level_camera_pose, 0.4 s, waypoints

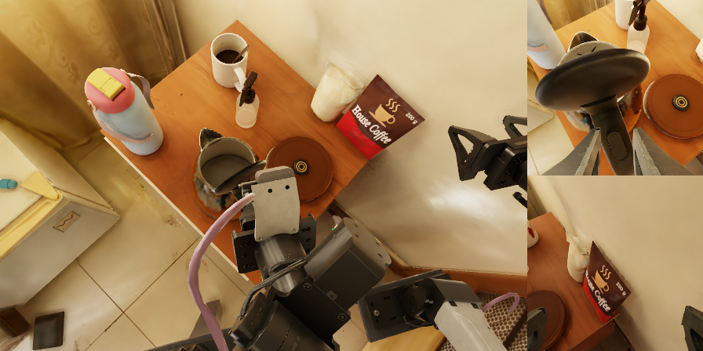R 372 405 182, -19 54 82, 98 1 22, 90. L 42 454 71, -18 67 72, 97 2 23, 21. Camera 710, 10 97 24, 99 -11 0
R593601295481554582598501522090 L510614268482567572597502523021

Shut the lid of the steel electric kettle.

L506614280492571569599500511020
